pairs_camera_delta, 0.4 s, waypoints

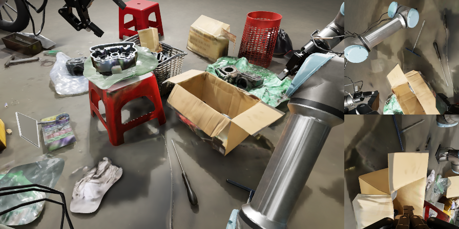R 423 -147 851, -72 65 24, -52 -28 -81, 1. L -141 -223 532, 70 55 45, -71 50 49, 88. Camera 759, 1 -75 -66

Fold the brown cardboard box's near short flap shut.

R: position x=+17 y=+139 z=+54 rotation rx=-11.2 ry=-9.3 rz=+13.6 grip=-1 | L: position x=+0 y=+0 z=+1 rotation rx=+0.0 ry=+0.2 rz=-0.2 grip=-1
